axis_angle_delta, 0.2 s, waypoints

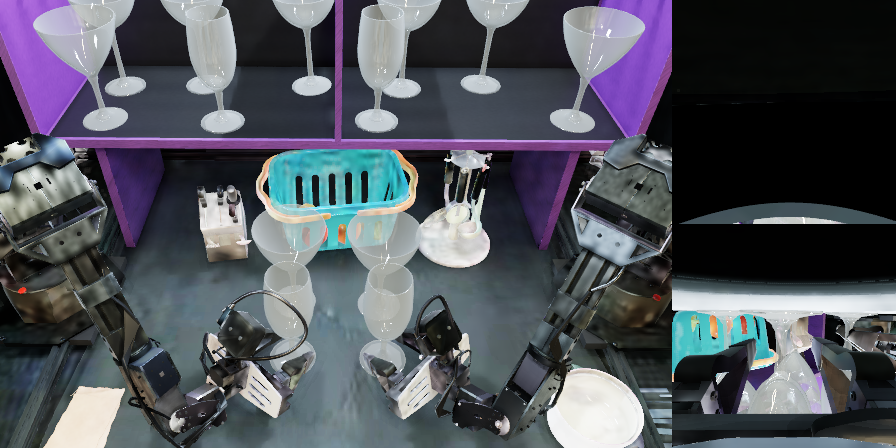R -109 -69 36, 70 67 -26, -70 72 -2, 51. L -107 66 32, 71 -65 -25, 68 73 2, 51. Camera -635 2 745, 75 0 -66, 1 -100 1

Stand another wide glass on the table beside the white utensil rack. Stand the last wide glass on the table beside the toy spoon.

right position: 0.5 -0.4 0.2; rotation: -0.34 0.08 -0.93 1.1; gripper: 5.2
left position: 0.5 0.5 0.3; rotation: 0.03 0.10 0.99 1.0; gripper: 5.2
